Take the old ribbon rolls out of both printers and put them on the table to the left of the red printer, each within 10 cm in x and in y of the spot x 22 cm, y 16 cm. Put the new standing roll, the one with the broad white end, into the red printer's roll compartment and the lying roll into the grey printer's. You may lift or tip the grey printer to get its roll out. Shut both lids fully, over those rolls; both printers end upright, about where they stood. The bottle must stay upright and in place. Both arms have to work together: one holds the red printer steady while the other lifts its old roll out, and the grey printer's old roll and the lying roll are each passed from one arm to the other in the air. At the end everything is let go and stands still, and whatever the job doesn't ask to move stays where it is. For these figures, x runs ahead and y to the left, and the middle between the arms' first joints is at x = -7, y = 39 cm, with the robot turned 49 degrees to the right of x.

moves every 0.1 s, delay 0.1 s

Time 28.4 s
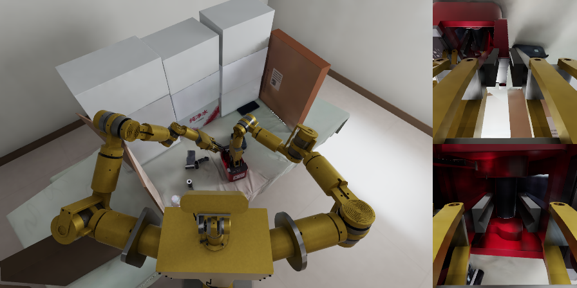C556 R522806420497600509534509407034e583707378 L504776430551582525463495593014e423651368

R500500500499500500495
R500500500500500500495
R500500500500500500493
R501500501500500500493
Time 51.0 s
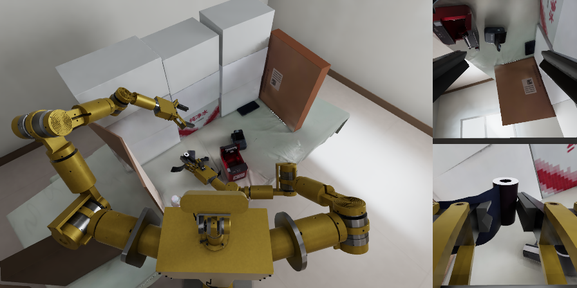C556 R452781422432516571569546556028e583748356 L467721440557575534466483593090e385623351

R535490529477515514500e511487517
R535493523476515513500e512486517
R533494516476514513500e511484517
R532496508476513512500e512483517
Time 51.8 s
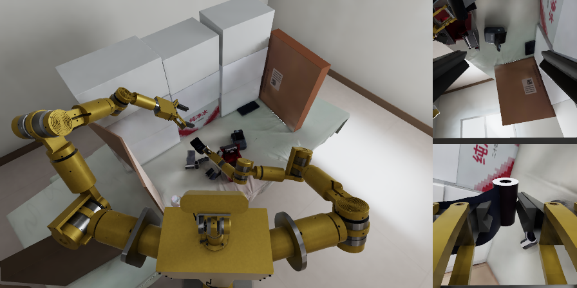C556 R479779429452550572551583476028e592736370 L467721440557575534466483593090e385623351

R523492475481507505500e512482513
R521492471482505504500e512483511
R521491470484504503500e512484510
R522491470486503501500e512484509
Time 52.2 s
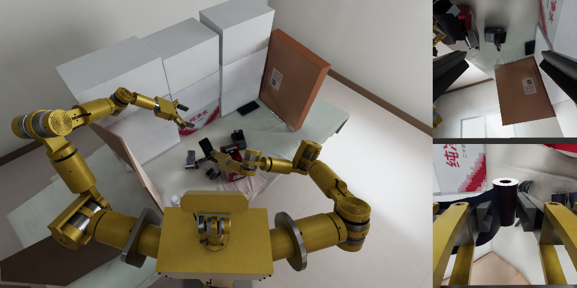C556 R489777416454567558541574447028e597728375 L467721440557575534466483593090e385623351

R521492471488502500500e511486508
R519492475490501500500e510488506
R517493478492501500500e509490505
R515495482494501499500e506491504
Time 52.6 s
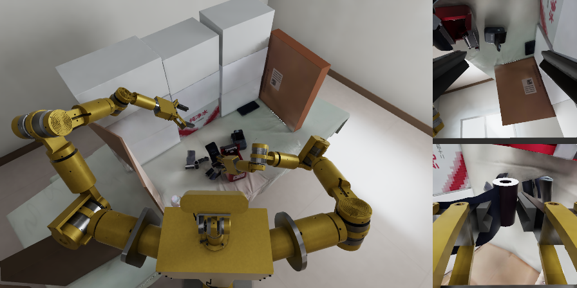C556 R497774403455576546539564433028e601723378 L467721440557575534466483593090e385623351

R510496488496500499500e504493503
R505497494e503496502
R502498498e502499501
hold
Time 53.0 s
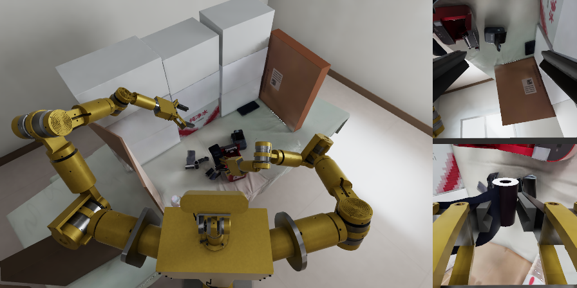C556 R501773398456579543539560430028e603720379 L467721440557575534466483593090e385623351

hold
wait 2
R521510519499507498500e513496502
R562527552497521495500e536489505
R574529558498523495500e541487504
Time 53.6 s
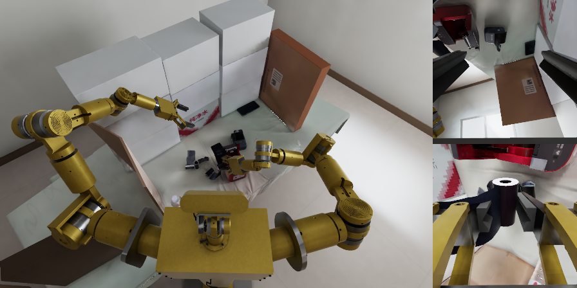C556 R508776404461580545534558426028e606719379 L467721440557575534466483593090e385623351

R541513531500511497500e523493502
R511502508500503499500
hold
hold
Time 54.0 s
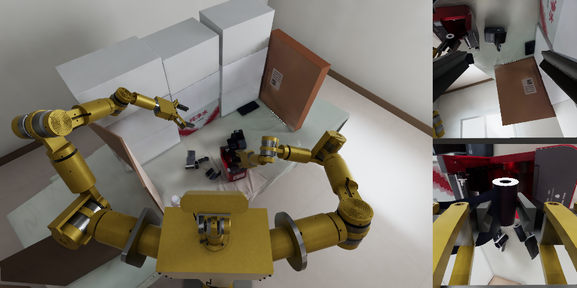C556 R524782415472582549524556420028e615717380 L467721440557575534466483593090e385623351

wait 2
R499504502499500499500e498501500
R497514507496500497500e494504499
R495525511492499496500e490508498
R495533513489499496500e488510497
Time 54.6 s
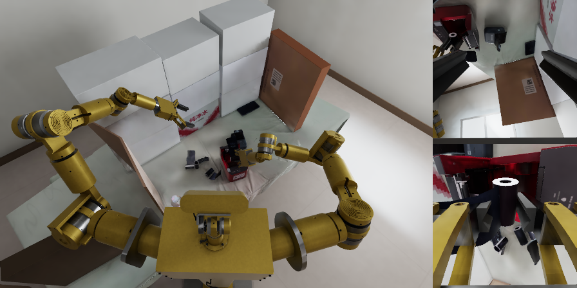C556 R523785418475585546526552419028e613717380 L467721440557575534466483593090e385623351

R497536512488500496500e486510497
R497532508490501498500e487508497
R498521503494501499500e492506498
R500508501e496503499
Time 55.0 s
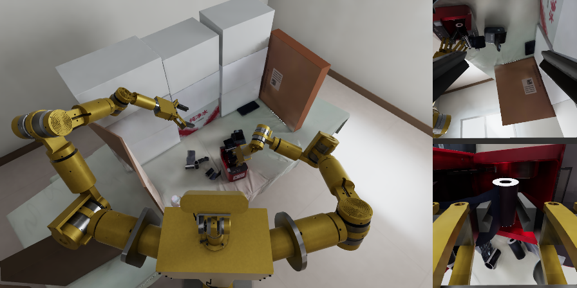C556 R522798423478592533529538412028e609720379 L467721440557575534466483593090e385623351

hold
hold
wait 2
R501503500497500498500e494499500
R501507498492500495500e482496500
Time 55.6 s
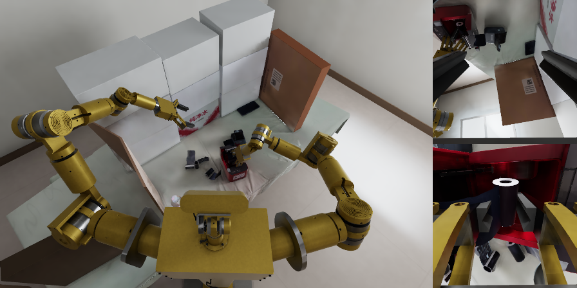C556 R522800423479593531529536411028e607721379 L467721440557575534466483593090e385623351

R499506496491500496500e480495500
R497501497495500499500e490497500
hold
hold
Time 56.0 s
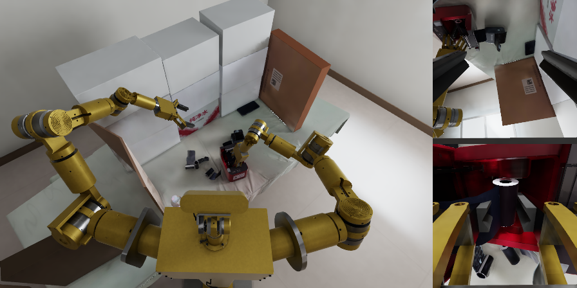C556 R522802421482596522530526408028e601720379 L467721440557575534466483593090e385623351

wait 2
R500502501498500499500e496499500
R501505500494499498500e488496500
R500506497491498498500e483494499
R499505497492499499500e485494499
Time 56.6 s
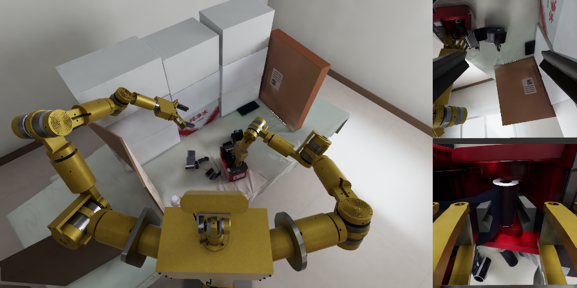C556 R522804421484598516533520408028e599719379 L467721440557575534466483593090e385623351

R498501498496501500500e492497500
hold
hold
hold
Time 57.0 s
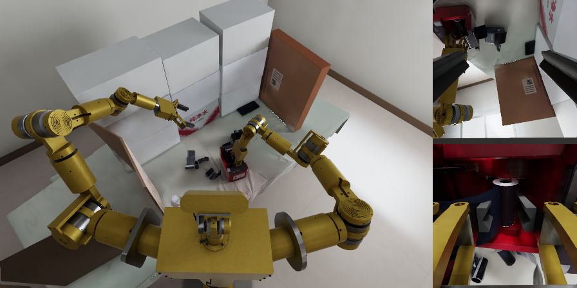C556 R522805420484598510533515407028e596718379 L467721440557575534466483593090e385623351

hold
R500500500500500500514
R500500500500500500506
hold
hold
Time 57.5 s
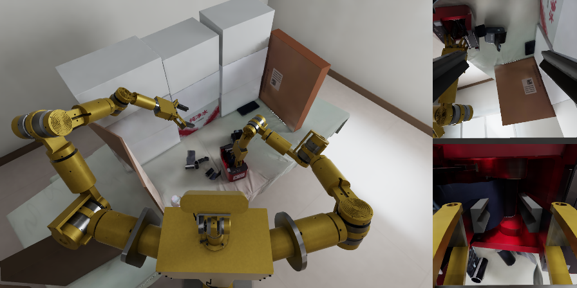C556 R522805420484598510533515407035e596718379 L467721440557575534466483593090e385623351

hold
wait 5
R499494502507500500500
R499488503514500499500
R501492502511499499500
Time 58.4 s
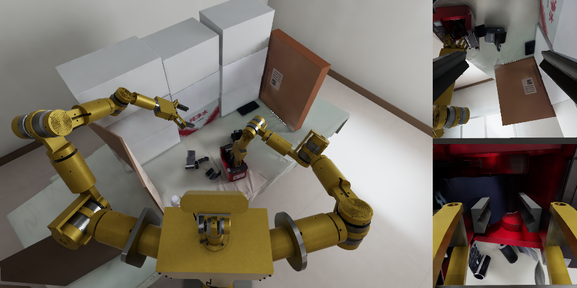C556 R520802421484597517532522408035e597718379 L467721440557575534466483593090e385623351

R500491502511499500500
R500488503515501500500
R499491502511500500500
R500491499504499500465
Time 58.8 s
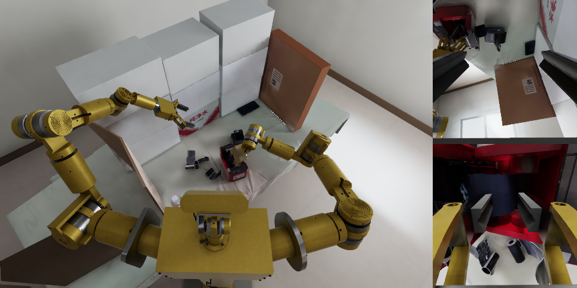C556 R520797422485592536531539413035e601719379 L467721440557575534466483593090e385623351

R502488497501500500465
R502486498501500500479
R501486499
R501490499
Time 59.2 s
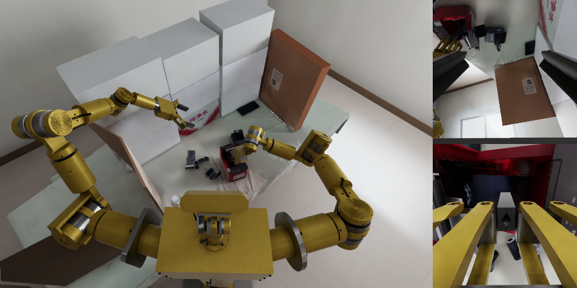C556 R521793421486592538532540414000e601718380 L467721440557575534466483593090e385623351

R501490499
R502487498
R502486499501500500500
R501486499
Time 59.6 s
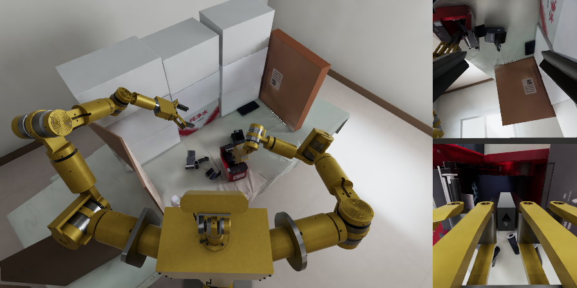C556 R522788420486591538532541414000e601715380 L467721440557575534466483593090e385623351

R501490499501500501500
R501489499
R502487498
R501486499501500500500
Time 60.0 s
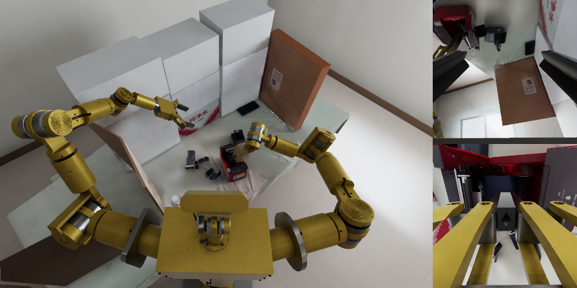C556 R522784419485591539532542415000e602713381 L467721440557575534466483593090e385623351

R501486499
R501490499
R500495500
hold
